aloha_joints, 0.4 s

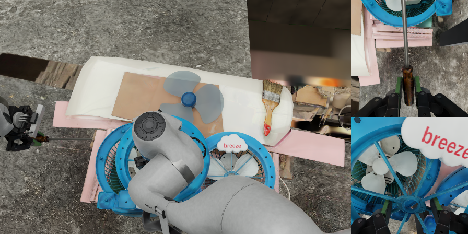R joints 17 3 27 -134 -7 137 25, 378 70 214, 6 -3 -100, 44 -90 6, 63. L joints 17 -15 12 -140 -14 117 128, 383 431 284, 0 -30 -95, -100 0 0, 19. Camera 78 -7 1261, 39 5 -92, 12 -99 0
[0.296, -0.253, 0.212, -2.446, -0.249, 2.037, 2.233, 0.22, 0.293, 0.050, 0.475, -2.334, -0.129, 2.398, 0.443, 0.73]

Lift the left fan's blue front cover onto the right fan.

[0.296, -0.253, 0.211, -2.446, -0.249, 2.037, 2.233, 0.00, 0.259, -0.178, 0.397, -2.570, -0.018, 2.480, 0.231, 0.27]
